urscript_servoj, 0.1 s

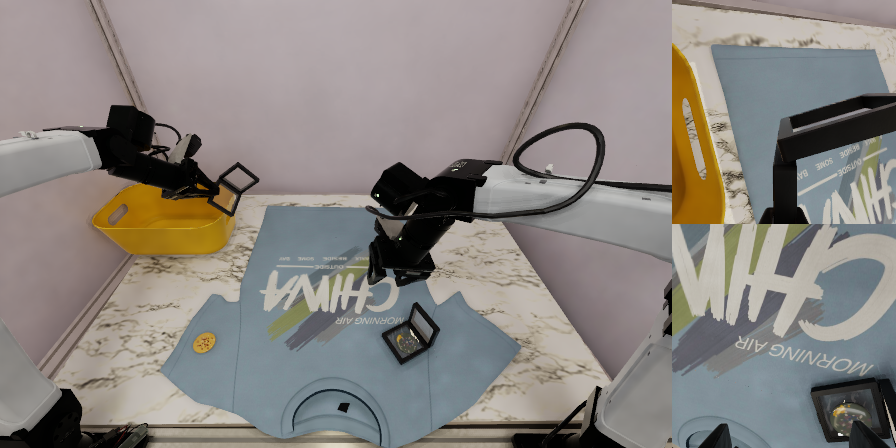R joints 47 102 88 -60 -6 40, 256 -104 137, 11 27 -96, 14 -96 -25, 59. L joints -3 103 90 -38 35 -7, 460 288 208, 50 -57 -65, -28 -82 51, 9. Camera -85 -1 561, 77 -1 -64, 0 -100 1
servoj([0.8236, 1.7758, 1.5369, -1.0549, -0.1098, 0.6977]) # right
rq_move(97) # right
servoj([-0.0445, 1.8052, 1.5760, -0.6712, 0.6091, -0.1285]) # left
rq_move(231) # left

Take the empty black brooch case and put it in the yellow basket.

servoj([1.0627, 1.7912, 1.4623, -1.1843, 0.2692, 1.3062]) # right
rq_move(95) # right
servoj([0.0956, 1.8600, 1.7372, -0.8744, 0.5022, 0.1169]) # left
rq_move(243) # left
